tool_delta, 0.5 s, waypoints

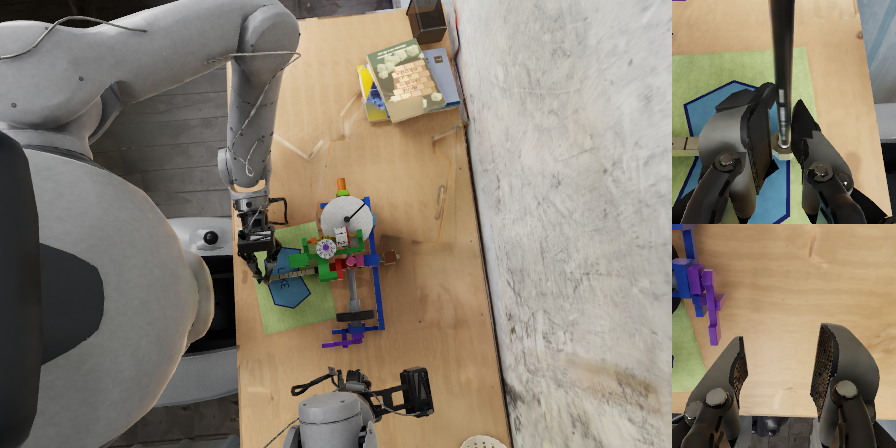R 51 773 -163, 23 97 2, 15 -1 -99, 42. L -157 890 51, 14 29 -95, -99 -1 -15, 7. Camera 949, 0 98 19, 100 0 0

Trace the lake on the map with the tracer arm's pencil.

R500500500499501499501 L490501466500499499493
